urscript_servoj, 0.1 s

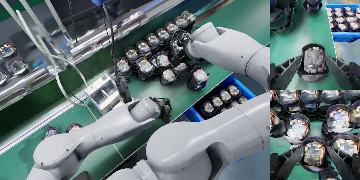R joints -50 21 19 -98 92 40 11, 285 -552 130, 31 -3 -95, -8 -100 0, 62. L joints 35 -116 16 -64 -70 44 11, 166 -376 13, 0 -54 -84, -100 1 0, 65. Camera 45 -114 841, 32 -24 -92, -61 -79 -1
servoj([-0.8794, 0.3683, 0.3238, -1.7116, 1.6047, 0.7049, 0.1960]) # right
rq_move(63) # right
servoj([0.6108, -2.0269, 0.2874, -1.1244, -1.2270, 0.7721, 0.1837]) # left
rq_move(56) # left

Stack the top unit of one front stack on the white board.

rq_move(97) # right
servoj([0.5986, -2.0201, 0.2654, -1.1550, -1.2423, 0.7980, 0.2032]) # left
rq_move(0) # left
